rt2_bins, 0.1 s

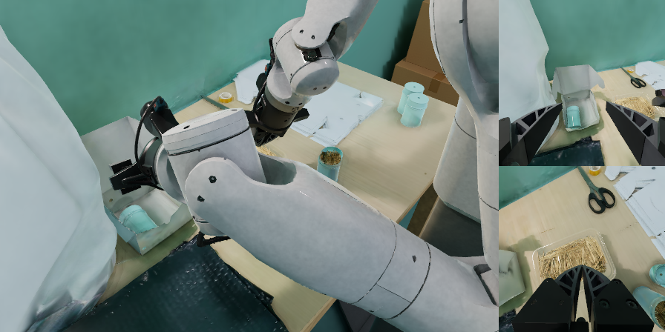R 371 61 95, 40 -7 -91, -43 -89 -12, 1. L 365 313 222, 80 -21 -57, -26 -97 0, 80. Camera -36 539 616, 49 -54 -68, -74 -68 0

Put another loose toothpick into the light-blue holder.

0 125 124 133 139 134 120 255 128 128 128 128 128 128 0
